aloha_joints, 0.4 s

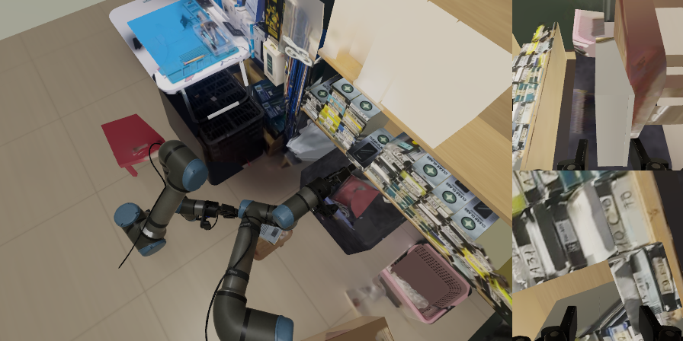R joints -48 -119 -76 17 49 108, 787 -86 542, 100 1 1, 0 34 -94, 57. L joints -82 -136 -146 104 40 88, 430 99 180, 72 -70 0, 0 0 -100, 40. Camera 249 -277 1462, 26 36 -90, 82 -57 0
[-1.435, -2.380, -2.552, 1.820, 0.690, 1.541, 0.45, -0.836, -2.079, -1.324, 0.303, 0.863, 1.892, 0.65]

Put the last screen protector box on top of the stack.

[-1.437, -2.392, -2.548, 1.826, 0.692, 1.542, 0.45, -0.831, -2.067, -1.332, 0.298, 0.856, 1.926, 0.65]
